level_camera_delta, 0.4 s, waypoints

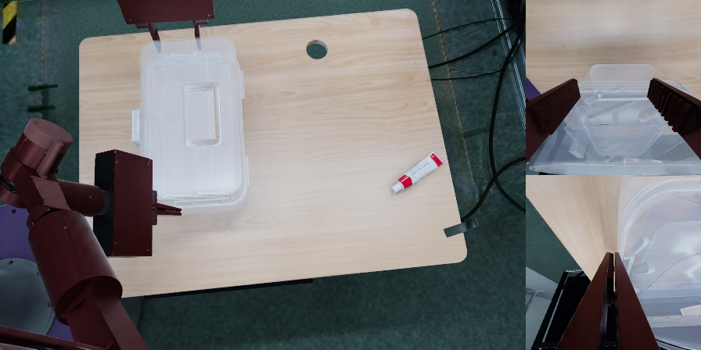R -164 814 142, 49 87 6, -5 -4 100, 0. L -168 811 482, 2 97 -22, 100 0 7, 73. Camera 946, 0 97 25, 100 0 0

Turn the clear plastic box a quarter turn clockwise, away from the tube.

R500500493501500500500 L499500507499501500499
